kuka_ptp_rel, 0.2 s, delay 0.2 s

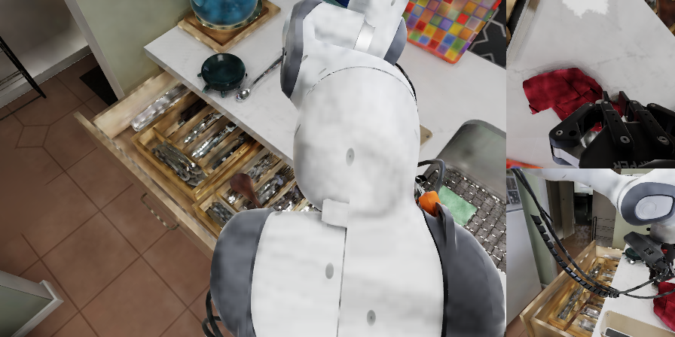R joints -21 25 -23 -92 18 122 -13, 547 -450 322, 16 -4 -99, 61 79 7, 22. Camera 167 -13 952, 43 -24 -87, -51 -86 -2

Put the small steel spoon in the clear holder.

PTP_REL {A1 -1.29, A2 3.85, A3 2.10, A4 4.99, A5 0.98, A6 0.83, A7 -4.29}
GRIP(28.5)
